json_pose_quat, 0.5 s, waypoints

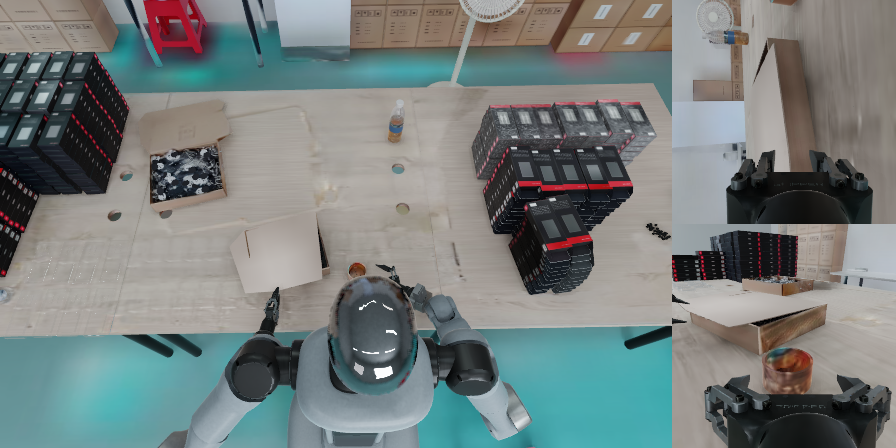R 394 -59 47, 56 77 -31, 81 -58 1, 102. L 329 267 57, 94 -15 -32, -31 5 -95, 43. Camera -149 49 1437, 48 0 -88, -1 -100 -1
{"right": {"position": [0.394, -0.059, 0.047], "rotation": [0.266, -0.717, -0.373, -0.526], "gripper": 0.102}, "left": {"position": [0.329, 0.267, 0.057], "rotation": [0.380, -0.527, 0.617, -0.444], "gripper": 0.043}}

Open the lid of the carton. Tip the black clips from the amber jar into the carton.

{"right": {"position": [0.420, -0.012, 0.019], "rotation": [0.276, -0.712, -0.381, -0.521], "gripper": 0.091}, "left": {"position": [0.357, 0.265, 0.097], "rotation": [0.381, -0.523, 0.618, -0.446], "gripper": 0.042}}
